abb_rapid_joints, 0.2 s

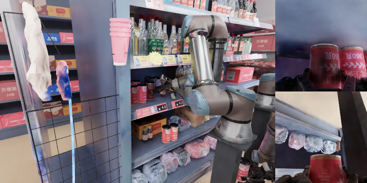R joints 199 11 104 -230 -154 63, -31 103 -28, 79 47 -39, -51 86 0, 65. L joints 51 -55 146 -233 -34 -34, 543 315 411, 86 37 -35, -40 92 -1, 65. Camera -201 1040 702, 75 -60 -27, -63 -78 -1
T_ROB_R: MoveAbsJ [199.3,11.1,104.0,-230.0,-154.0,63.4], vmax, fine, tool0;
T_ROB_R: g_MoveTo 64.8;
T_ROB_L: MoveAbsJ [50.9,-54.7,146.5,-232.5,-33.9,-34.0], vmax, fine, tool0;
T_ROB_L: g_MoveTo 64.7;

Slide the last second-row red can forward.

T_ROB_R: g_MoveTo 24.1;
T_ROB_L: MoveAbsJ [48.7,-55.2,147.5,-225.2,-28.2,-43.0], vmax, fine, tool0;
T_ROB_L: g_MoveTo 24.4;
